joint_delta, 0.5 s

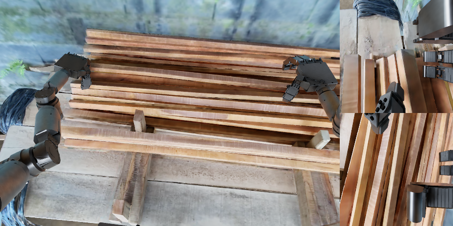R joints -49 63 -153 69 124 27 106, 695 -350 251, 8 18 -98, -94 34 -2, 124, tips -60 -28 152, -102 -168 146, -78 -189 142, -6 -90 64. L joints -127 -77 -121 30 -74 -26 -71, 689 521 150, -26 0 -97, 88 42 -23, 55, tips -59 79 132, -66 140 126, -44 166 129, -11 105 33. Camera 48 53 1041, 51 6 -86, 12 -99 0

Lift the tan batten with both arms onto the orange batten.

R500500500500500500500501t500500500i500500500m500499500 L492499491471463506550503t500501500i500500500m500499500r500500500
